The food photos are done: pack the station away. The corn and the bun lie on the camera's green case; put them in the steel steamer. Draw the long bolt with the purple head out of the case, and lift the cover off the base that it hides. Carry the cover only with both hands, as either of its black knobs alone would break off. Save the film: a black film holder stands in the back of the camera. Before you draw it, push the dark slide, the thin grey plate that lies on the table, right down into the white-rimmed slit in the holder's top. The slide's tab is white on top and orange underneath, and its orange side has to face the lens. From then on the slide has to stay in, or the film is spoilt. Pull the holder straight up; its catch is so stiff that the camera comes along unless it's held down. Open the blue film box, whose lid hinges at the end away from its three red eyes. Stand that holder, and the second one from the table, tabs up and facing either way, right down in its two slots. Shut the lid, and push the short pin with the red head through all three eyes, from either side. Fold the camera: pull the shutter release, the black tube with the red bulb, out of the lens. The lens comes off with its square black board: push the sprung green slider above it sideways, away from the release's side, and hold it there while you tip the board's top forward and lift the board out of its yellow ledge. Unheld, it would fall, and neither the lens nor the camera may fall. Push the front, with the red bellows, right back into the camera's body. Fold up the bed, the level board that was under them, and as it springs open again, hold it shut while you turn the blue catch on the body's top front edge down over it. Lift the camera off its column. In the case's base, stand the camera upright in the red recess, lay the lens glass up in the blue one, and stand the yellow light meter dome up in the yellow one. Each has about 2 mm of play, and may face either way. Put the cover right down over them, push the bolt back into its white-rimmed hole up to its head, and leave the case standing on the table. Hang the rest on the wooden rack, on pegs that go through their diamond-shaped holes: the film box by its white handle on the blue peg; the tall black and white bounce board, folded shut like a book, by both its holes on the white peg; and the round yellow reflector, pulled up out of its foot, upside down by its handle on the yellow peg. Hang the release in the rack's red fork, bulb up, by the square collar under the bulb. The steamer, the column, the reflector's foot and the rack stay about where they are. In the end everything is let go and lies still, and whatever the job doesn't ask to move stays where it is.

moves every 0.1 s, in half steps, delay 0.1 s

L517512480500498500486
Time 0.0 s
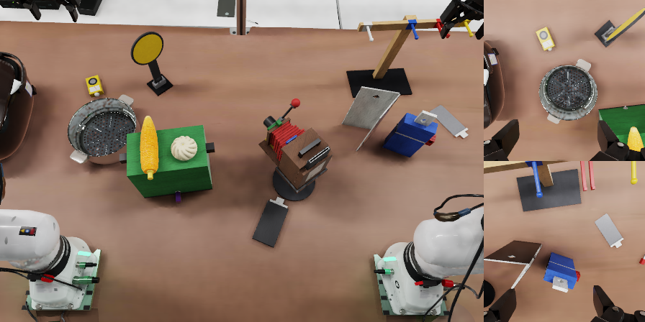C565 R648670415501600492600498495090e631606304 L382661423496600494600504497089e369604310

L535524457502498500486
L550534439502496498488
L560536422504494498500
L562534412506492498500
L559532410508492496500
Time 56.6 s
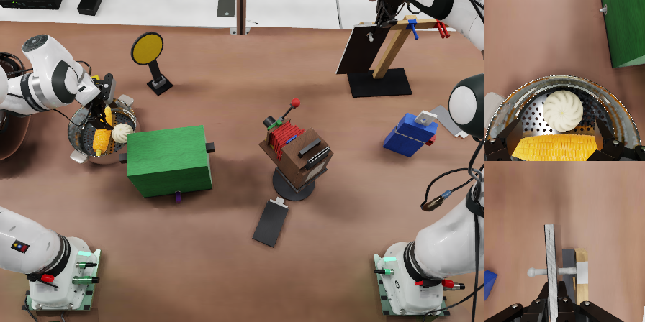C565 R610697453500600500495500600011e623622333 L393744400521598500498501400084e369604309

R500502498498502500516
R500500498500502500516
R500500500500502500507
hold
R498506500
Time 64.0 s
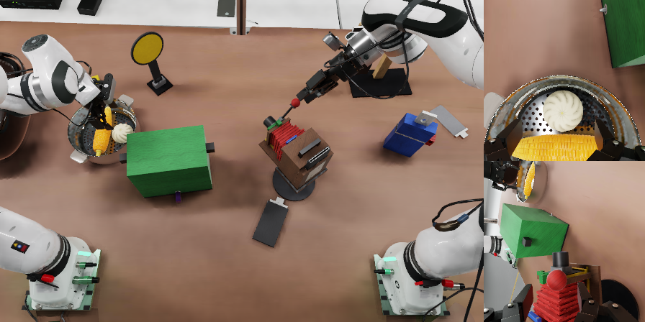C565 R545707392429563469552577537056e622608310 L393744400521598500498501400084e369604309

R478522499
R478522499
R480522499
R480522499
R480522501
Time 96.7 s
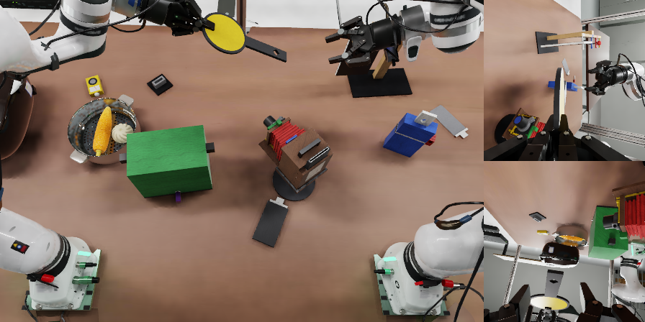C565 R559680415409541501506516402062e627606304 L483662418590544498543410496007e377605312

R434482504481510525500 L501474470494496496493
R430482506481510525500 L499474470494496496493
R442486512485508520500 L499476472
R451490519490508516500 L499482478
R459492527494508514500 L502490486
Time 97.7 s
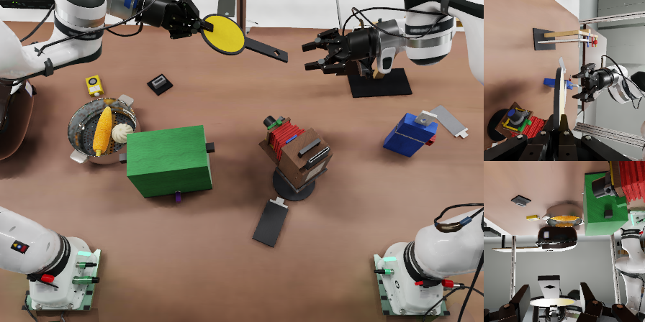C565 R543680409405530498503501400062e625606305 L483658413591542498542409500007e375604307

R473492535500508508500 L504500506
R475492535500508510500 L504500506
R481490535500508510500 L504500506
R485490534500508508500 L504500506
R489490536500508508500 L504500506
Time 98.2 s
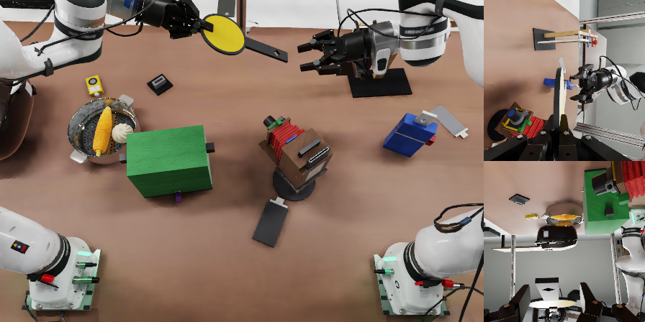C565 R540681409404529498502500400062e624607305 L483658413591542498542409500007e375604307

R489488536502508508500 L504500506
R489488536502508508500 L504500506
R491488536502508508500 L502500506
R493492530502506506500 L502500506
R495494524
R497496518
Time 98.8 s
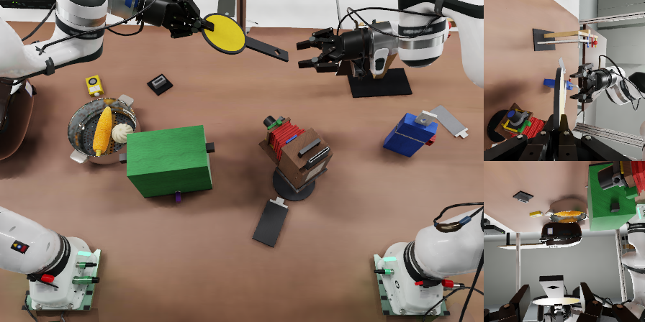C565 R539680412404527501499499400062e624607306 L483658414591542498542409499007e375604308

R498496512
R500498506
hold
R504498498
R502498496
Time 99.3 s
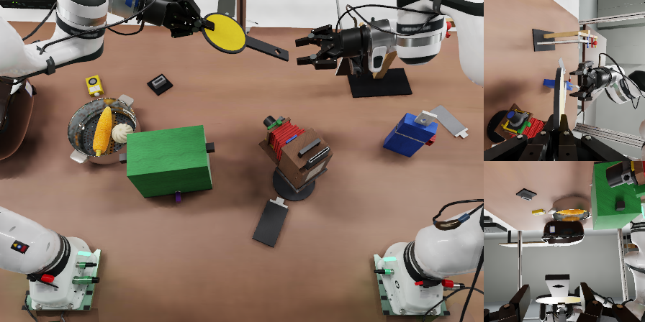C565 R539679414403526502498500400062e624608308 L483658415591542498542409499007e375604308

R502498496
R500498494
R500498496
R502498496
R502498496
R502498496
R502498496
R502498496
R502498496
R502498496
R502498496
R484502494
R470504493498502500500
R468506493
R466510497
R468516499
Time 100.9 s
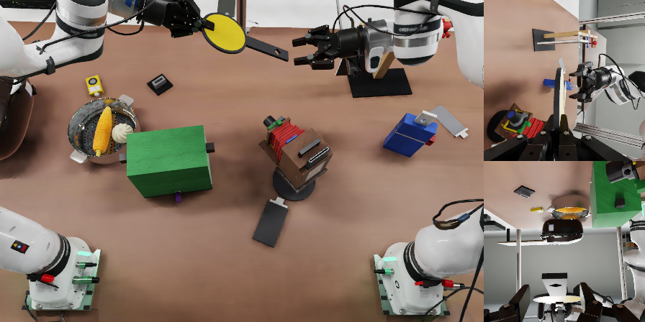C565 R536679413403525501499500400062e624608308 L483658415591542498542409499007e375604308

R470518501
R472518503
R474520505
R474520507
R474522507
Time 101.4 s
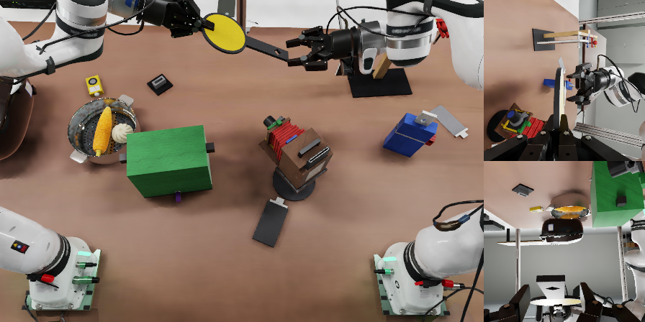C565 R531679412403525501499500400062e623608308 L483658415591542498542409499007e375604308

R476522509
R482520509
R486518510
R490516510
R490516512
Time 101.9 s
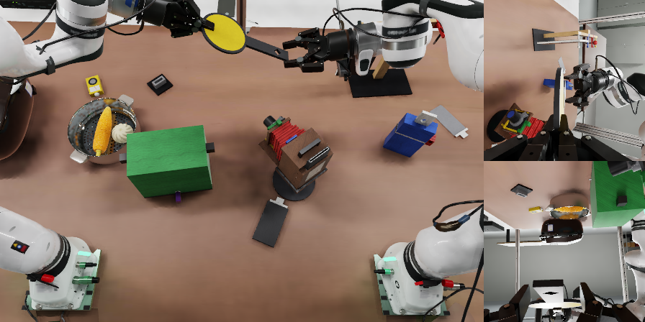C565 R529680412403525501499500400062e622608308 L483658415591542498542409499007e375604308

R490514510
R490512508
R494508508498500500460
R496502508500500500460
R500498508500500500460
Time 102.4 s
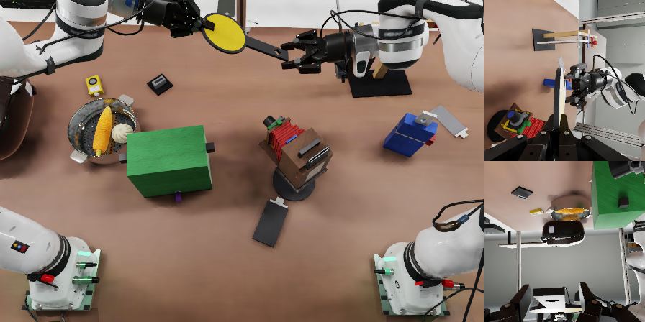C565 R528682412403526502498499400054e622608309 L483658415591542498542409499007e375604308

R500496506500500500460
R500496502500500500465
R502496502500500500465
R502498502500500500465
hold
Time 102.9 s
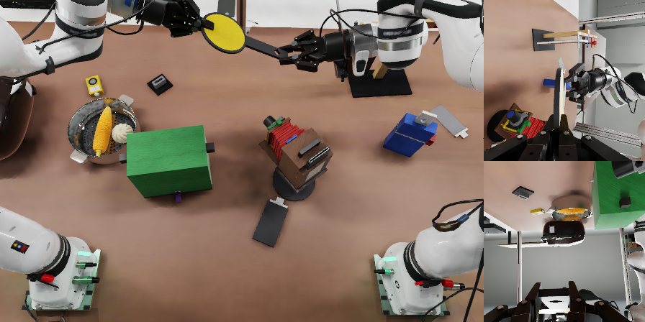C565 R528682413403526502498499400035e622608310 L483658414591542498542409500007e375604308

L500504498
L500504498
L500504498
L500504498
L500504498
L500504498
L500504498
L500504498
L500504498
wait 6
L500500500502500500527
L500500500502500500527
L500500500502500500527
R498500496 L500496502502500500515
R494502492 L498494506
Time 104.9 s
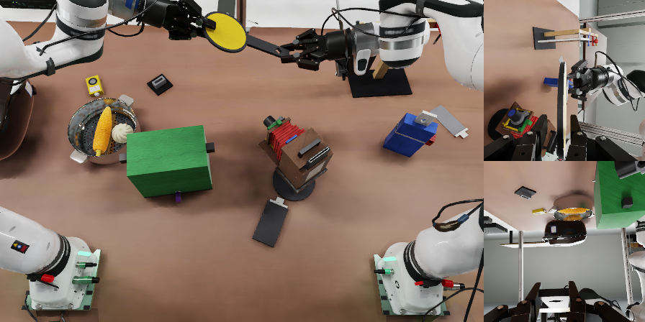C565 R529682414403526503497500400035e622608310 L483659413591542498542409499032e375604308

R494502490 L498494506
R494500490 L498496506
R494500492 L498498506
R496500494 L500500506
R500500496 L500500506
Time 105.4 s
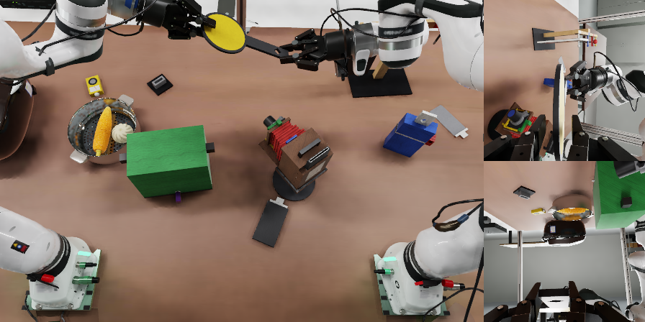C565 R528682414403526502497499400035e622608310 L483658414591542498542409499034e375604308

L500500504
L500500504
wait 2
L478488503
L454478503
R532504501512500494490 L436468502
R562506506524500487490 L426464494
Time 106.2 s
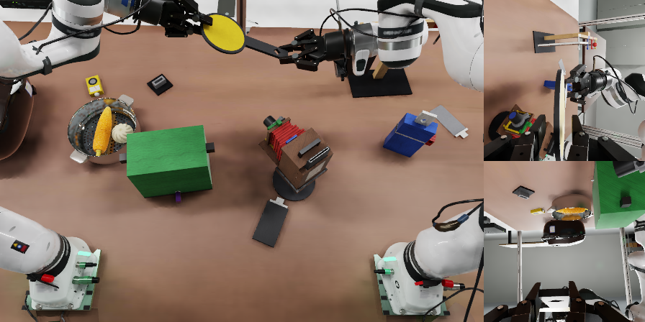C565 R528682413403526502498499400035e622608310 L480657416591542500542409499034e374604307

R568506506528500485490 L438470488
R584502508534502483490 L440474484
R590502501537502481490 L439478482
R578504496534502483490 L447484479494504502500
R584506494535502479490 L463492481494502502500
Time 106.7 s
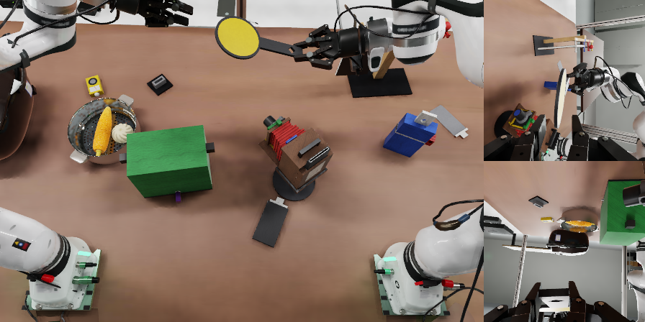C565 R540683417406533506499515401035e624607307 L469650417591541500541409497034e371603304

R588508496539502477490 L479498481494502502500
R578508494535502479490 L491504480494502502500
R584506496537502479490 L495506478494502502500
R590508495539500477490 L495506480494502502500
R578508496533500479490 L495504480494502502500
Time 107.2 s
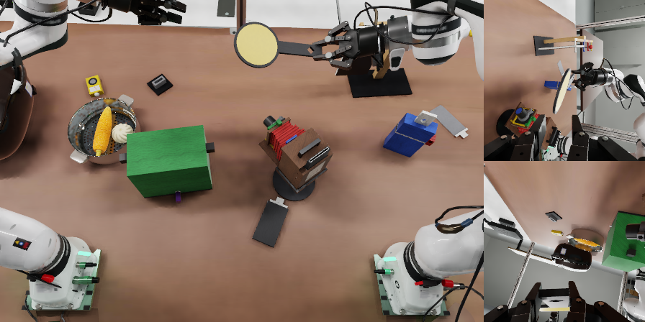C565 R555684419410542514501534406035e626605302 L466649417591541500541409497034e370603303

R584508496533500477490 L495502482494502502500
R588508498537498475490 L496500488
R578506496533498477490 L496498494
R584506496533498477490
R588506498535496473490
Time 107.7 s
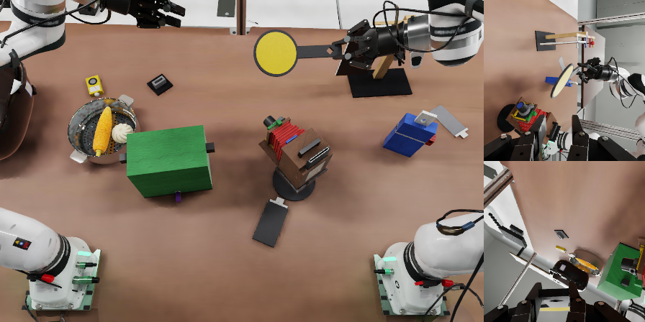C565 R569686421416549521508551414035e628604297 L465650414591542498542409499034e370602302

R578506496531496477490
R582506498533496475490
R588506498535496473490
R576506496531496475490
R582504496531494473490
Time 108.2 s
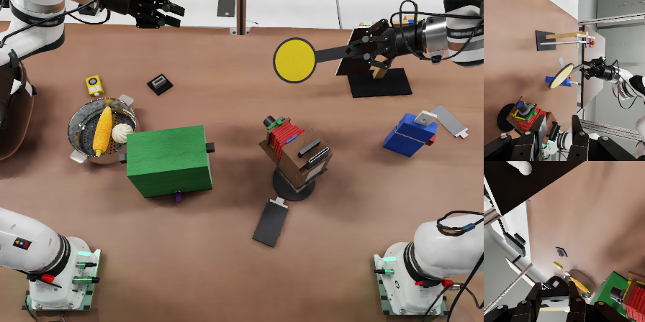C565 R584687423422556529519564425035e629604293 L465650414591542498542409499034e370602302

R586506496533492471490
R576504496529494473490
R582504498529494471490
R588506498531492469490
R576504496527492473490
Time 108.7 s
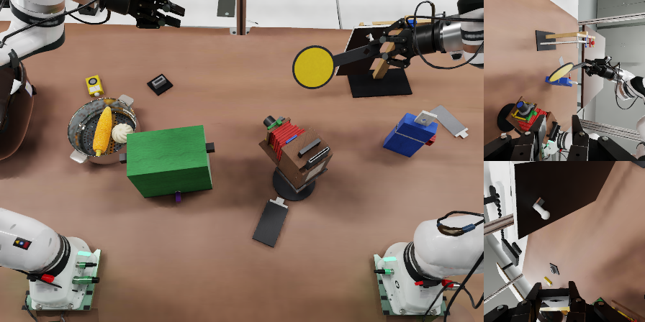C565 R599688425430563535532571438035e630603291 L465650414591542498542409499034e370602302

R580504496527492471490
R586504498529490467490
R574504496525492471490
R580502496527490469490
R586504496527488467490
